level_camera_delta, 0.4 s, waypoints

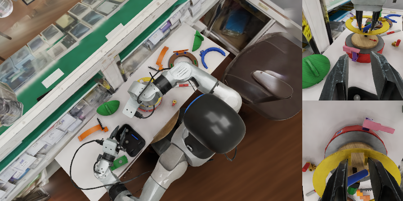R -48 790 191, 0 100 1, -85 0 52, 23. L -125 761 66, 34 18 92, 94 0 -35, 24. Camera 919, 0 97 24, 100 0 0

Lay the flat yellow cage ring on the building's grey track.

R500526503498499501477 L500500500500500500499
